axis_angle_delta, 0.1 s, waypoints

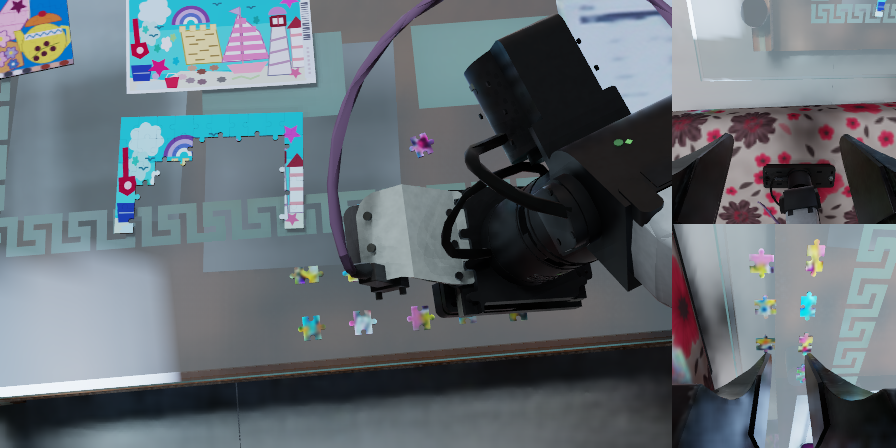R 331 -144 49, 5 32 -95, 100 4 7, 27. L 277 340 294, 50 -1 -87, -1 -100 1, 87. Camera 155 -28 704, 32 1 -95, -7 -100 -3

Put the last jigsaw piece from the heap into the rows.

right position: 3.4 1.8 0.3; rotation: 0.50 0.18 0.84 5.2; gripper: 2.7
left position: 0.0 0.0 0.0; gripper: 8.7
